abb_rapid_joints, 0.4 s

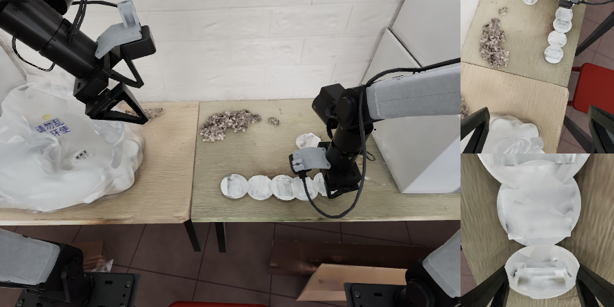R joints 21 98 55 -47 0 -73, 256 -201 22, -2 0 -100, 100 7 -2, 66. L joints -8 81 88 -82 29 60, 259 183 266, 16 -51 -84, -95 -32 1, 97. Camera -86 5 552, 62 4 -78, 4 -100 -2
T_ROB_R: MoveAbsJ [21.1,98.5,54.8,-47.3,-0.2,-72.9], vmax, fine, tool0;
T_ROB_R: g_MoveTo 65.6;
T_ROB_L: MoveAbsJ [-7.6,81.1,87.9,-81.9,29.1,59.8], vmax, fine, tool0;
T_ROB_L: g_MoveTo 97.3;

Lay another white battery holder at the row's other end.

T_ROB_R: MoveAbsJ [20.1,97.9,54.2,-47.4,-0.2,-73.5], vmax, fine, tool0;
T_ROB_R: g_MoveTo 81.0;
T_ROB_L: g_MoveTo 98.2;
